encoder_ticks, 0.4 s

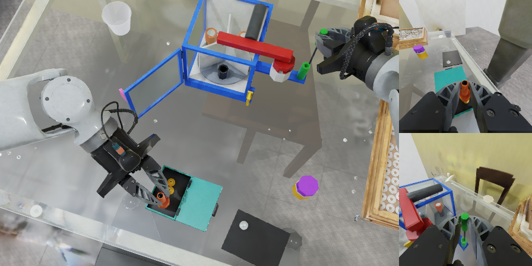R joints -44 -45 44 -78 46 26 27, 614 -145 181, 62 61 -49, 71 -71 0, 14. L joints 45 -25 -14 -107 -30 -6 -62, 229 71 91, -34 -74 -58, -91 41 1, 14. Camera 123 -42 834, 32 10 -94, 30 -95 0
1545,1531,2549,1163,2568,2348,2360,14,2557,1768,1892,828,1709,1984,1341,14

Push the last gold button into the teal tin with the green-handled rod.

1521,1526,2552,1177,2576,2302,2359,0,2557,1768,1892,828,1709,1984,1341,0
